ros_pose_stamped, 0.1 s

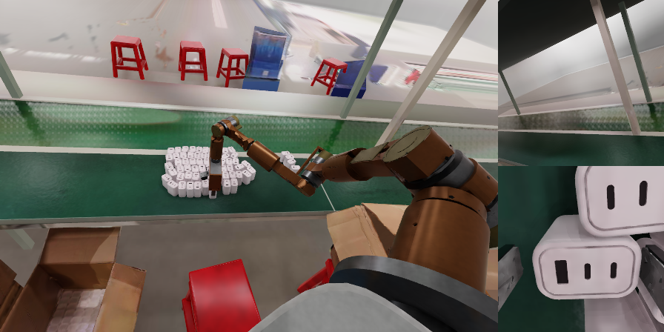R 693 -418 52, 1 0 -100, 85 -52 0, 56. L 691 458 507, 97 0 24, 8 -94 -34, 84. Base. Head -40 45. Camera 150 -35 787, 52 -54 -66, -61 -77 15
right_pose: {position: {x: 0.6931, y: -0.4182, z: 0.0520}, orientation: {x: 0.873, y: 0.488, z: 0.004, w: 0.001}}
right_gripper: {position: 0.0558}
left_pose: {position: {x: 0.6906, y: 0.4577, z: 0.5066}, orientation: {x: -0.608, y: 0.108, z: -0.775, w: 0.139}}
left_gripper: {position: 0.0838}
base: {forward: 0.0000, left: 0.0000, turn_left: 0.000}
head: {pan: -0.697, tilt: 0.783}

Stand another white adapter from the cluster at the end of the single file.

right_pose: {position: {x: 0.6924, y: -0.4184, z: 0.0499}, orientation: {x: 0.873, y: 0.488, z: 0.004, w: 0.001}}
right_gripper: {position: 0.0545}
left_pose: {position: {x: 0.6907, y: 0.4576, z: 0.5067}, orientation: {x: -0.608, y: 0.108, z: -0.774, w: 0.139}}
